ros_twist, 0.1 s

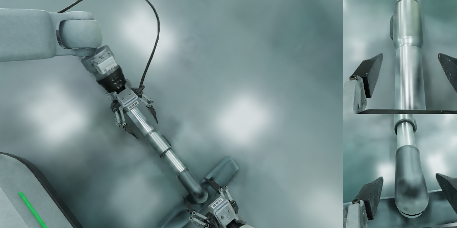R 316 -164 67, 4 79 -61, 100 -6 -1, 71. L 328 44 53, -6 -76 -65, -100 6 2, 70. Camera 266 -124 768, 19 21 -96, 74 -67 0

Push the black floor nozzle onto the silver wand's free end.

right_twist: {linear: {x: -0.006, y: -0.081, z: 0.190}, angular: {x: 0.00, y: 0.00, z: 0.00}}
right_gripper: {position: 0.072}
left_twist: {linear: {x: 0.004, y: 0.061, z: 0.192}, angular: {x: -0.03, y: -0.01, z: -0.02}}
left_gripper: {position: 0.070}
